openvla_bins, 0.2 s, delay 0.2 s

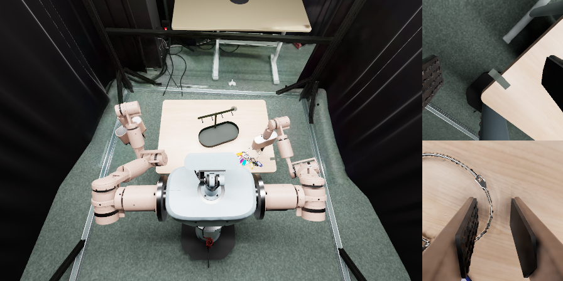R 330 64 1483, -1 46 89, 93 -31 18, 25. L -441 4 1316, -2 45 90, 72 -62 32, 82. Camera 1357, 2 -47 -88

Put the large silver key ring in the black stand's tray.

128 128 129 128 128 128 74 128 128 128 128 128 128 254
